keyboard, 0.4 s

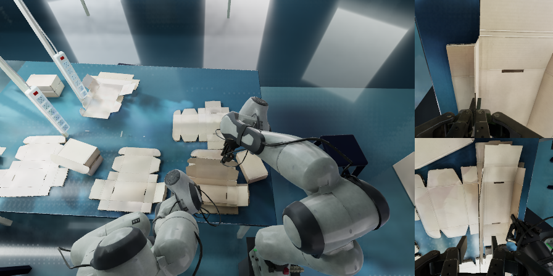R 86 926 520, -32 93 -17, -5 -20 -98, 41. L -18 1117 366, 30 95 5, 3 -6 100, 3. Camera 1170, 1 83 56, 100 -1 0

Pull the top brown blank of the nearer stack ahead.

R> f40 s8 x19 L> x2
